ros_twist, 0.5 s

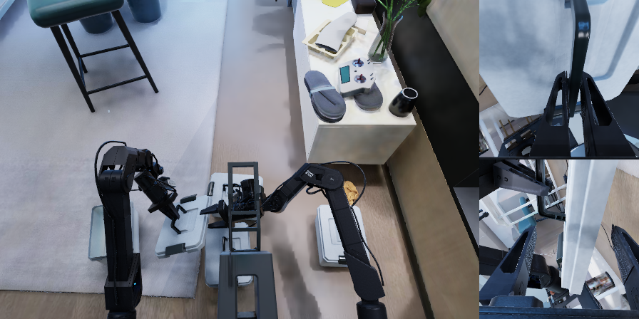R 244 121 332, -4 94 -34, -33 -34 -88, 67. L 255 235 330, -52 -52 -67, 15 -83 53, 9. Camera -119 7 1291, 53 0 -85, -3 -100 -2

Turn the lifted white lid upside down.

right_twist: {linear: {x: 0.002, y: 0.011, z: -0.005}, angular: {x: 0.00, y: 0.00, z: 0.00}}
right_gripper: {position: 0.067}
left_twist: {linear: {x: 0.000, y: 0.000, z: 0.000}, angular: {x: 0.00, y: 0.00, z: 0.00}}
left_gripper: {position: 0.000}
